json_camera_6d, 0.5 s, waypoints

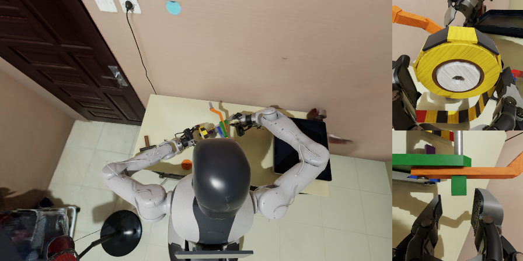R 216 -58 1156, -84 8 54, -33 -86 -39, 39. L 47 22 1111, 91 -41 9, 42 88 -21, 102. Camera 1227, -1 -34 -94
{"right": {"position": [0.216, -0.058, 1.156], "rotation": [-0.435, 0.509, -0.743, -0.333, -0.857, -0.393], "gripper": 0.039}, "left": {"position": [0.047, 0.022, 1.111], "rotation": [-0.006, -0.229, -0.973, 0.422, 0.882, -0.210], "gripper": 0.102}}

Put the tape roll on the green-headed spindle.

{"right": {"position": [0.205, -0.057, 1.162], "rotation": [-0.435, 0.520, -0.735, -0.345, -0.850, -0.398], "gripper": 0.038}, "left": {"position": [0.047, 0.022, 1.111], "rotation": [-0.006, -0.229, -0.973, 0.422, 0.882, -0.210], "gripper": 0.061}}
